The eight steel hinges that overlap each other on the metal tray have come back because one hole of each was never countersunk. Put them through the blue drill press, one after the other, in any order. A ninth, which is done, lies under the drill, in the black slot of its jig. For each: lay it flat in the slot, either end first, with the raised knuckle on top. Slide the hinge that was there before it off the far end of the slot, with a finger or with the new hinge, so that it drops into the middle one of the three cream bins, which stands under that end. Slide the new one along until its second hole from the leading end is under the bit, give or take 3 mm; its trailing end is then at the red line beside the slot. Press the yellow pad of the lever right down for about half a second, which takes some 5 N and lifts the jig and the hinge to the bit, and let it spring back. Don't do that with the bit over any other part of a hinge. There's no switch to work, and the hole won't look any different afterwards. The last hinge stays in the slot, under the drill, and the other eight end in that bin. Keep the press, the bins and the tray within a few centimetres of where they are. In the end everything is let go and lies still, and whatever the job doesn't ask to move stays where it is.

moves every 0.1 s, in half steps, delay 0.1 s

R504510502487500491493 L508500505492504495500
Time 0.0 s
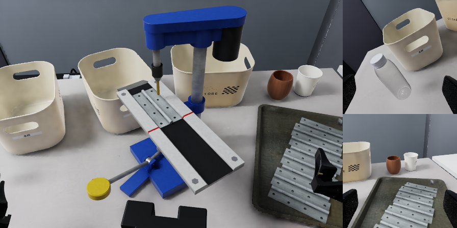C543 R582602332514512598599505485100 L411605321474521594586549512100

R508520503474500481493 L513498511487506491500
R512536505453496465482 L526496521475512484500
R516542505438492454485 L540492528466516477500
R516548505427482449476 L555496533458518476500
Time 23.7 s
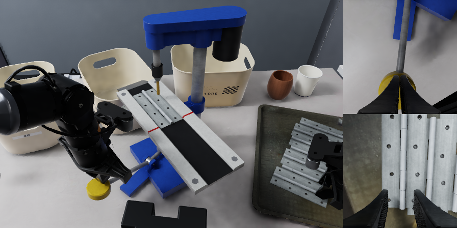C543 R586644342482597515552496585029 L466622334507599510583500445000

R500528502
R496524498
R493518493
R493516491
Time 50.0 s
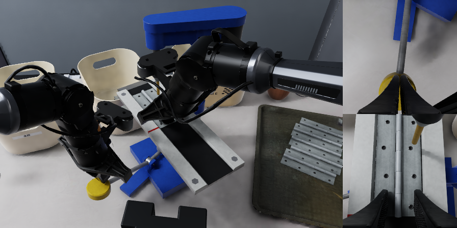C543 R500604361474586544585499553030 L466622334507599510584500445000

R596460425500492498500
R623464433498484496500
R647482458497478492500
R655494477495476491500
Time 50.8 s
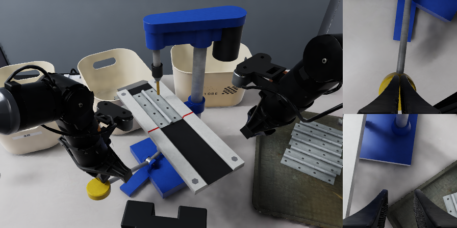C543 R547602350474591532575498567030 L466622334507599510584500445000

R643548522499472490500
R642560526497474490500
R636576525495474489500
R632586525495474489500
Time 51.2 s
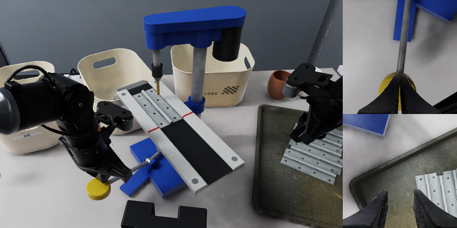C543 R572612354475594525565497576030 L466622334507599510584500445000

R623600522495474487500
R616610523497476488500
R594614521501482488500
R573614515503488490500
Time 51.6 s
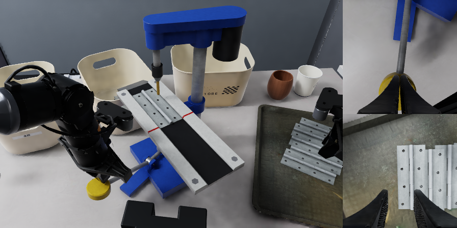C543 R592632357477596516553499585030 L466622334507599510584500445000

R545596510505494494500
R527580509504498496500
R513556507504500496500
R507540507
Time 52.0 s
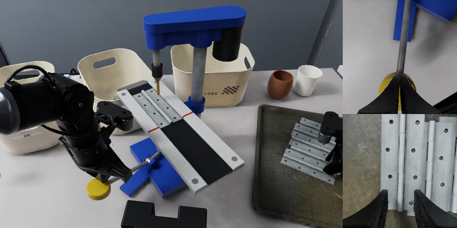C543 R596645357477596516552498586030 L466622334507599510584500445000

R506524505
R504516504
R504510502
R504508502
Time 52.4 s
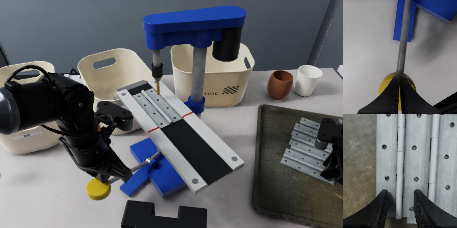C543 R596648358477596517552497586030 L466622334507599510584500445000

R502506502
R502506500
R502506500
R502506500
R502506500
R502506500
R502506500
R502506500
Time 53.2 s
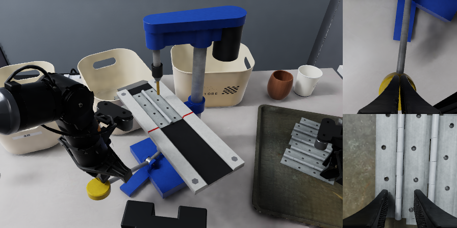C543 R596648358478596518552496585028 L466622334507599510584500445000

R502506500
R502506500
R502506500
R502506498
R502506498
R500504498500500498491 L496510496
R500502496500500498491 L493520491
R499502494500500500485 L487538485
R497502492498500500489 L486552483
R497502490498500500483 L485558485
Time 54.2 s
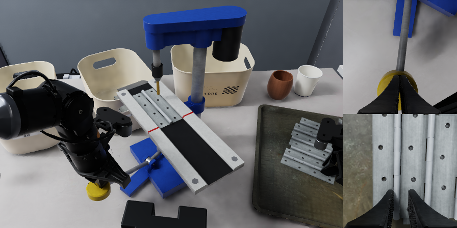C543 R596648358478596519552495585013 L465626332507599510583500445000

R497500492498500500487 L485570485
R497484494498498502494 L487570487
R497468494498496502494 L489566489
R493426493498502502494 L493552493
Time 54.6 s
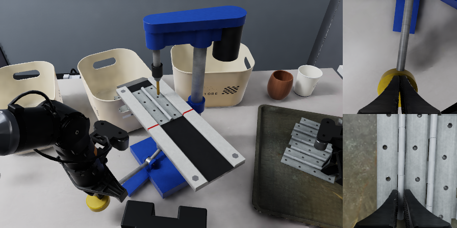C543 R596648358478596518552496585007 L463634330507599511584500445000

R488388495500506500494 L494538495
R472352497502514500494 L494530495
R454336498502518500494 L494530495
R423340491500520500494 L494530495
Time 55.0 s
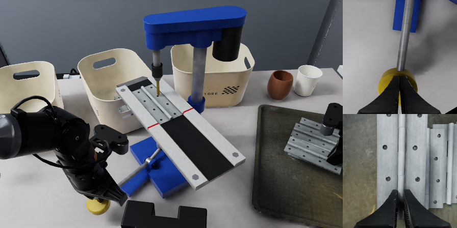C543 R591626356478596519558497581007 L463635330507599511584500445000

R401350483498522502494 L494532495
R380372475500522502494 L496512498
R368388469502524502494 L498492500
R359410465502524502494 L503468506
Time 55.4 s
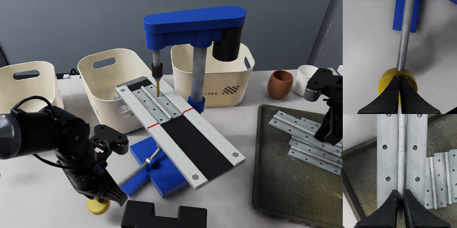C543 R570608353479596519567500574007 L463634330507599510584500445000

R355422462504526504494 L507446511
R351440458504528502494 L511442515
R350450456504528500494 L513448515
R350464450504528500494 L509466511
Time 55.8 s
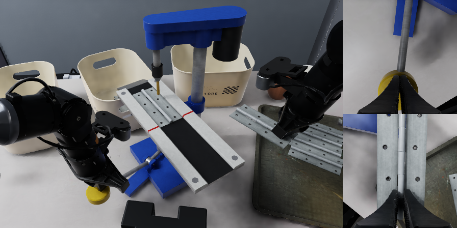C543 R547602345481597518574502567007 L465625333507599510583500445000

R352472448504528500493 L506482505
R368482449506526503493 L502492500
R384490455506522503493
R417492468508516503493
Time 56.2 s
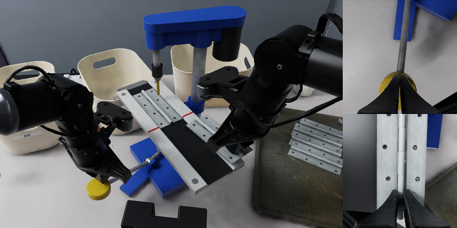C543 R524602335486597519582501557007 L466622334507599510583500445000

R436488480508510505493
R462484494508504505493
R480482502508502505493
R489482507508500505493
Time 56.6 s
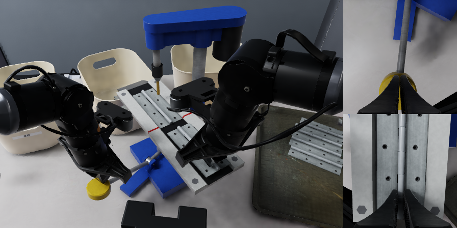C543 R517603331487597520584500554007 L466622334507599510583500445000

R493480511508500505493
R493480511508500505493
R493478511508500505493
R493480509508500505493
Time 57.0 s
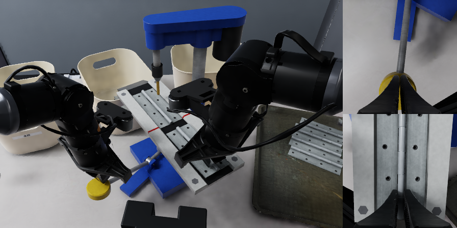C543 R517602332487597521584499554007 L466622334507599510583500445000

R495486506506500503493
R498492502
R498494500
R500496500
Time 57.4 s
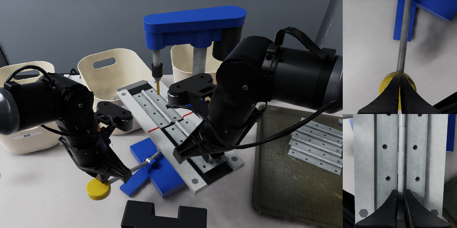C543 R516601333487596523584499554007 L466622334507599510583500445000

hold
hold
hold
hold
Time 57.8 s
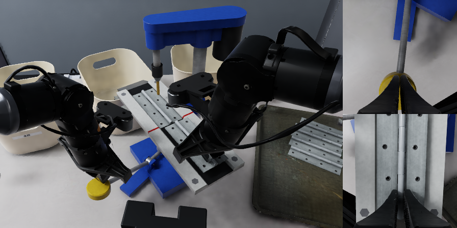C543 R516601333486596523584499554007 L466622334507599510583500445000

hold
R500512500
R498522500
R500532498500500502493
R502538496
R504532496502500502493
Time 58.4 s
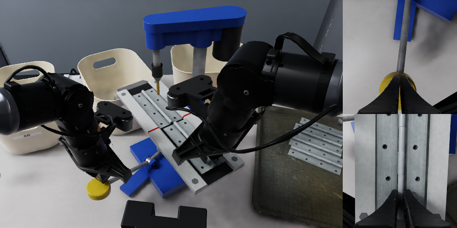C543 R516604333484596524584500554007 L466622334507599510583500445000

R502522498506500505493
R504516498513502507514
R504518498517502510500
R506518499523502512496
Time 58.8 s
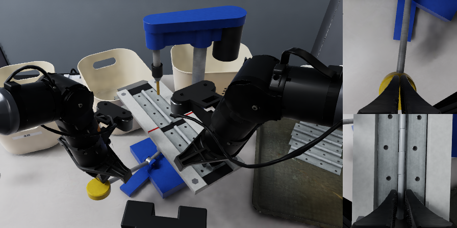C543 R516605333479593532584501554019 L466622334507599510583500445000

R508514499525502512490
R508514497521502512500
R508516497517502510500
R508514497510502503500
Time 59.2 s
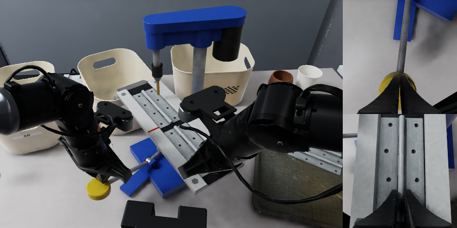C543 R516604333470584546584501554008 L466622334507599510583500445000

R510514499
R510512499500500496491
R508512497498500496491
R504512500496500496493
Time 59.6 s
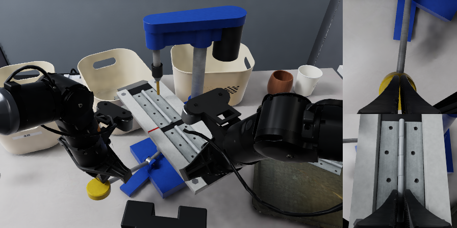C543 R516604333470583547584500554007 L466622334507599510583500445000

R501512506496500496493
R494512518496500496494
R485512529496500496494
R476510542496500496493
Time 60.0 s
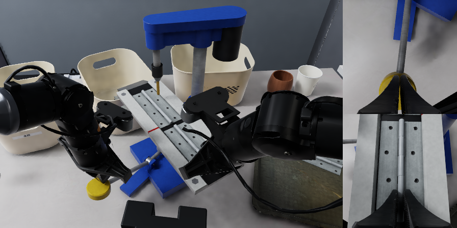C543 R515604335470583547584500554007 L466622334507599510583500445000

R471510550496500496493
R464510557496500496493
R462510563
R460510566
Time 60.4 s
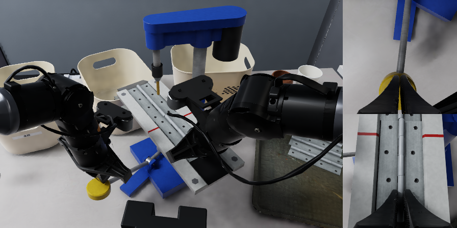C543 R509604344471584546584499554007 L466622334507599510583500445000

R460510566
R460510564
R460510562
R464508559
